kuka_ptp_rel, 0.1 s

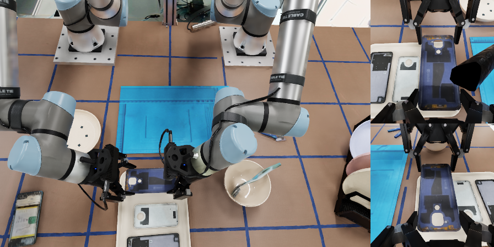R joints 86 -56 93 -124 -51 -96, 656 -115 88, -1 64 -77, 100 1 0, 76. L joints -100 -127 -86 -51 62 78, 655 -4 90, 1 -47 -88, -100 -1 0, 76. Camera 853 -12 814, -48 7 -88, 4 100 7

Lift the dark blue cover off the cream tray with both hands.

R: GRIP(36.0)
L: PTP_REL {A1 0.19, A2 0.55, A3 0.04, A4 -0.79, A5 0.44, A6 0.28}
L: GRIP(88.8)
